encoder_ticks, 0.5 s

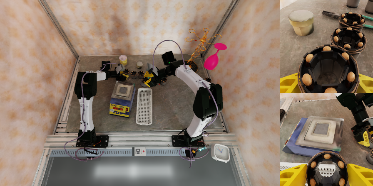R joints 19 104 86 -46 -55 -56, 341 -39 206, -4 86 -51, 100 1 -5, 50. L joints -2 138 89 5 57 39, 523 113 30, 30 -87 -38, -94 -33 2, 50. Camera -115 3 852, 49 0 -87, 0 -100 0
2266,3232,3029,1526,1419,1412,50,2023,3622,3060,2100,2698,2488,50

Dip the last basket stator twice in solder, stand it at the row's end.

2267,3222,3022,1541,1421,1418,7,2023,3621,3065,2099,2730,2495,9
